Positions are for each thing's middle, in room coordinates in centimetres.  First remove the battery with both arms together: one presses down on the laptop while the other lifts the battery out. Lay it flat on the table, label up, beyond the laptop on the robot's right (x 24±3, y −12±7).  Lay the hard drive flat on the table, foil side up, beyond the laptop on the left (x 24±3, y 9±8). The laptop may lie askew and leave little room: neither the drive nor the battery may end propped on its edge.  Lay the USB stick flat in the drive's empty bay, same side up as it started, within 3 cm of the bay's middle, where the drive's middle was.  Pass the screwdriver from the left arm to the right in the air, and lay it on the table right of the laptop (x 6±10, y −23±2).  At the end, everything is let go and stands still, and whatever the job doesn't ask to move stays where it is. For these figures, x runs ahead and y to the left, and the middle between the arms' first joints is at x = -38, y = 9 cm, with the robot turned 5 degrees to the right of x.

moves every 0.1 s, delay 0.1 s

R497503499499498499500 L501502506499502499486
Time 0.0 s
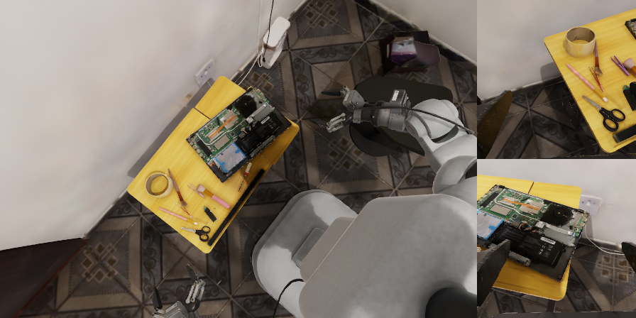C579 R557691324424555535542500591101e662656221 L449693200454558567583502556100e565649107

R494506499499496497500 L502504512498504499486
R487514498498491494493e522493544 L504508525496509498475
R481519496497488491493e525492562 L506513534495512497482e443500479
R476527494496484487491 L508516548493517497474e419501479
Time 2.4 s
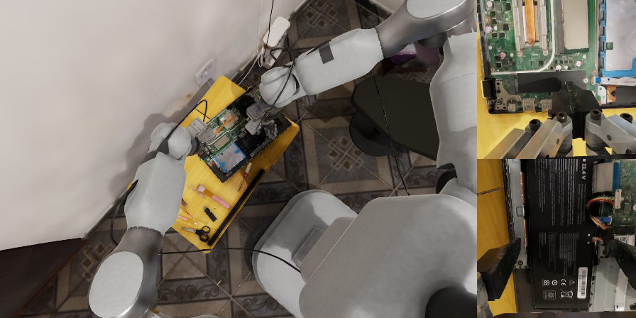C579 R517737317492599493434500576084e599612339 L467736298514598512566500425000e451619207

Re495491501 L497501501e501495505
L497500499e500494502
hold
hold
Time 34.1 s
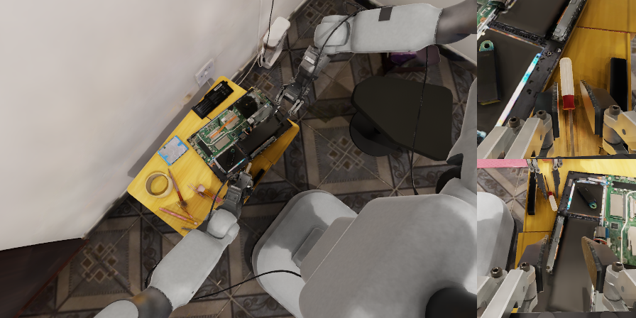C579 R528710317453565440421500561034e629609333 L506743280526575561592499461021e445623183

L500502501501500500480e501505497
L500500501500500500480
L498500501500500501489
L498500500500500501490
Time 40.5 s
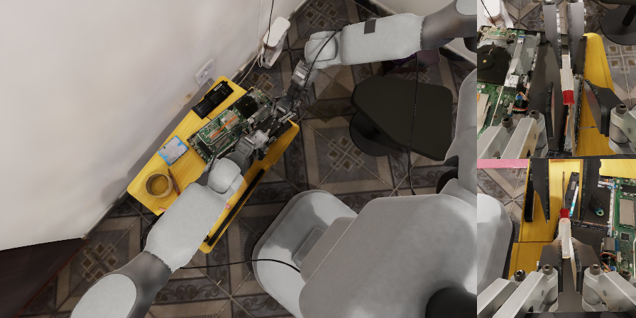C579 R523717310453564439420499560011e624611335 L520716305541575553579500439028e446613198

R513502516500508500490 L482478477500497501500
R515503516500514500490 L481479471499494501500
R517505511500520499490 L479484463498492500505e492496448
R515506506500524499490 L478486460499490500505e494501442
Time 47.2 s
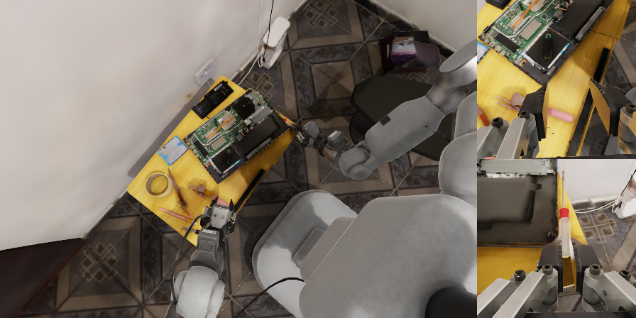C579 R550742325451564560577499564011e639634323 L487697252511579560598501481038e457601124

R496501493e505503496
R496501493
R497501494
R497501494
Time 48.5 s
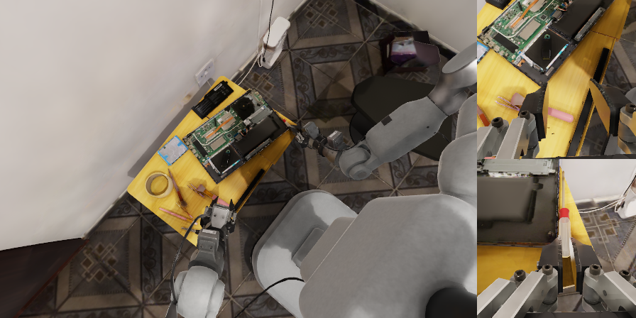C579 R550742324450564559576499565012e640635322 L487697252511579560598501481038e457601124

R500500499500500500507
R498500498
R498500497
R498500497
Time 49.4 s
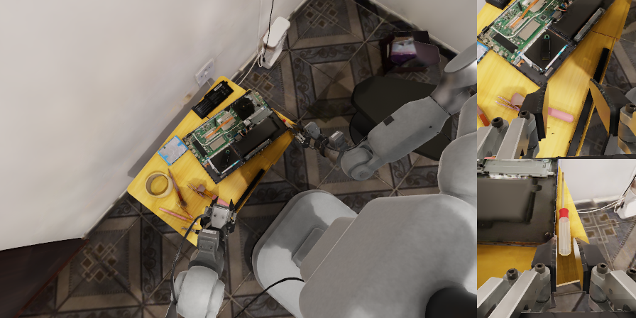C579 R550740323450564559576499565019e641633322 L487697252511579560598501481038e457601124

R509479491e515487495
R510472492499501500515
R510467491499500500515
R511463491500500500517
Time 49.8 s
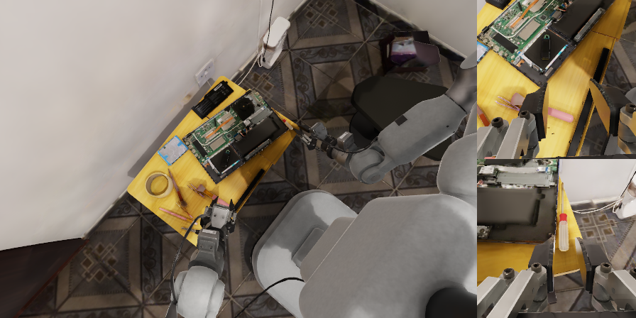C579 R554729319450564558575500566030e647626321 L487697252511579560598501481038e457601124

R512464490500500500509
R510474491499500500505
R508482494
R504491497
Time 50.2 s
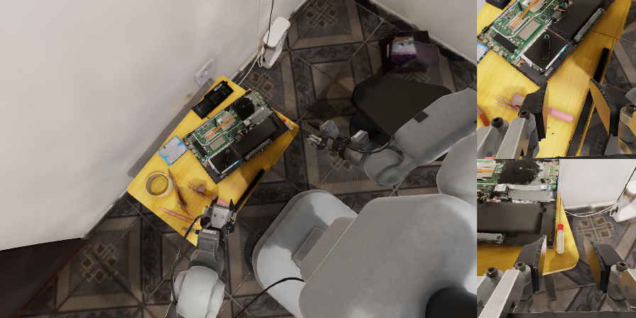C579 R557718317449564558575500566039e650617320 L487697252511579560598501481038e457601124

R502497499
hold
R502500501
R502500501
R502500500
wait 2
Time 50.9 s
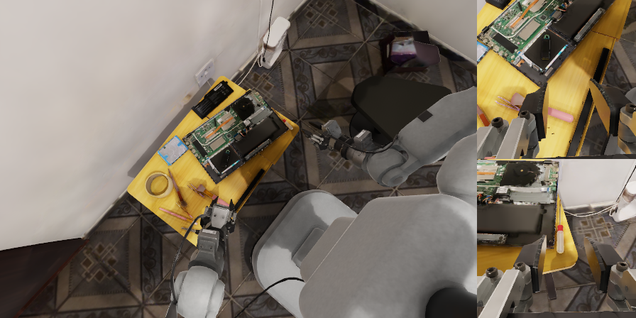C579 R558717316449564558575500566039e651615320 L487697252511579560598501481038e457601124

hold
hold
hold
hold
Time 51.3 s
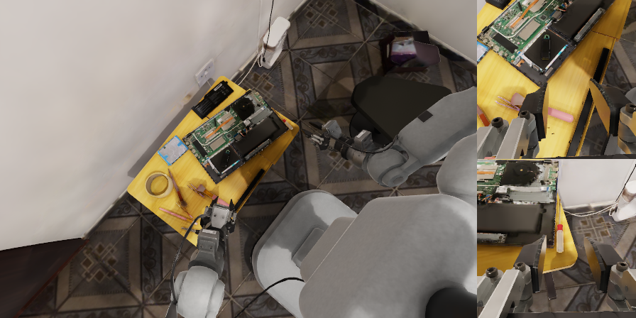C579 R558717316450564558575500566039e651615320 L487697252511579560598501481038e457601124

hold
hold
hold
hold
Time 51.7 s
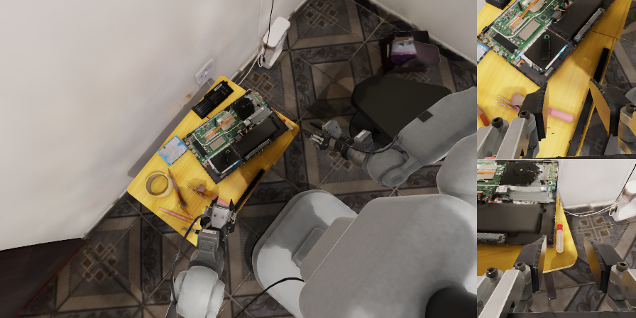C579 R558717316450564558575500566039e651615320 L487697252511579560598501481038e457601124

hold
hold
hold
hold
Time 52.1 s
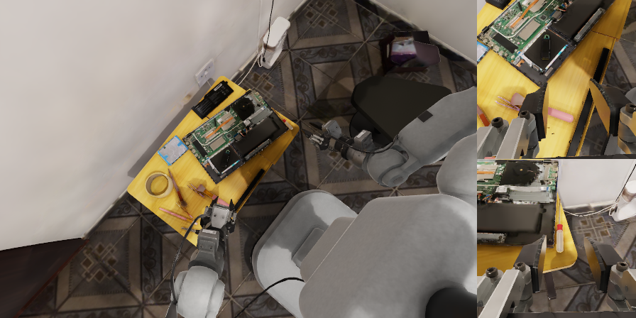C579 R558717316450564558575500566039e651615320 L487697252511579560598501481038e457601124

done
